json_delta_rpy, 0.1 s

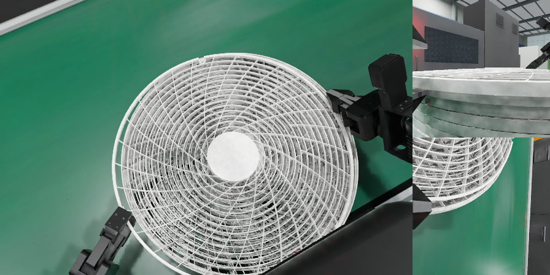R 340 -333 139, 77 6 -64, 8 -100 1, 0. L 320 133 138, 57 -82 -1, 0 1 -100, 50. Camera 167 50 836, 30 -16 -94, -47 -88 0

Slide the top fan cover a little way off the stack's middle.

{"right": {"position": {"x": -0.5, "y": 4.0, "z": 0.1}}, "left": {"grip": 0.46}}
